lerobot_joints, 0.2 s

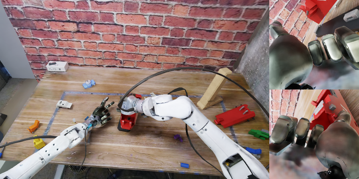R joints -17 -33 -44 -109 -87 50 28, 569 29 168, 63 -9 -77, -16 -99 -1, 73, tips -9 -120 249, -8 -210 250, 12 -136 156, 36 -137 150, 50 -146 133. L joints 42 47 43 -87 -101 4 5, 641 147 105, 57 -72 40, 40 -18 -90, 93, tips -53 120 230, -54 229 225, -16 150 130, 6 152 125, 21 163 111. Camera 35 -25 880, 68 4 -74, 7 -100 0
{"right_j1.pos": -17.0, "right_j2.pos": -32.7, "right_j3.pos": -43.6, "right_j4.pos": -109.4, "right_j5.pos": -86.9, "right_j6.pos": 49.7, "right_j7.pos": 27.9, "right_grip.pos": 77, "right_thumb_x.pos": -8.8, "right_thumb_y.pos": -120.4, "right_thumb_z.pos": 248.8, "right_index_x.pos": -8.3, "right_index_y.pos": -210.1, "right_index_z.pos": 250.0, "right_middle_x.pos": 12.1, "right_middle_y.pos": -136.3, "right_middle_z.pos": 155.9, "right_ring_x.pos": 36.1, "right_ring_y.pos": -137.3, "right_ring_z.pos": 149.7, "right_little_x.pos": 49.9, "right_little_y.pos": -145.9, "right_little_z.pos": 132.7, "left_j1.pos": 41.6, "left_j2.pos": 46.7, "left_j3.pos": 42.6, "left_j4.pos": -87.3, "left_j5.pos": -100.7, "left_j6.pos": 4.0, "left_j7.pos": 5.5, "left_grip.pos": 97, "left_thumb_x.pos": -53.4, "left_thumb_y.pos": 120.2, "left_thumb_z.pos": 230.0, "left_index_x.pos": -54.1, "left_index_y.pos": 229.0, "left_index_z.pos": 225.0, "left_middle_x.pos": -16.0, "left_middle_y.pos": 150.0, "left_middle_z.pos": 130.4, "left_ring_x.pos": 5.8, "left_ring_y.pos": 151.7, "left_ring_z.pos": 124.7, "left_little_x.pos": 20.9, "left_little_y.pos": 163.2, "left_little_z.pos": 111.0}

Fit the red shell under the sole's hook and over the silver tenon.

{"right_j1.pos": -16.2, "right_j2.pos": -30.9, "right_j3.pos": -44.9, "right_j4.pos": -106.6, "right_j5.pos": -89.2, "right_j6.pos": 48.7, "right_j7.pos": 25.2, "right_grip.pos": 31, "right_thumb_x.pos": -8.8, "right_thumb_y.pos": -120.4, "right_thumb_z.pos": 248.8, "right_index_x.pos": -8.4, "right_index_y.pos": -210.5, "right_index_z.pos": 250.0, "right_middle_x.pos": 12.1, "right_middle_y.pos": -136.2, "right_middle_z.pos": 155.9, "right_ring_x.pos": 36.1, "right_ring_y.pos": -137.3, "right_ring_z.pos": 149.7, "right_little_x.pos": 49.9, "right_little_y.pos": -145.9, "right_little_z.pos": 132.7, "left_j1.pos": 41.9, "left_j2.pos": 46.9, "left_j3.pos": 42.7, "left_j4.pos": -87.4, "left_j5.pos": -100.6, "left_j6.pos": 3.9, "left_j7.pos": 5.7, "left_grip.pos": 100, "left_thumb_x.pos": -53.3, "left_thumb_y.pos": 120.3, "left_thumb_z.pos": 230.0, "left_index_x.pos": -54.0, "left_index_y.pos": 228.8, "left_index_z.pos": 225.0, "left_middle_x.pos": -16.0, "left_middle_y.pos": 149.9, "left_middle_z.pos": 130.4, "left_ring_x.pos": 5.8, "left_ring_y.pos": 151.7, "left_ring_z.pos": 124.7, "left_little_x.pos": 20.9, "left_little_y.pos": 163.2, "left_little_z.pos": 111.0}
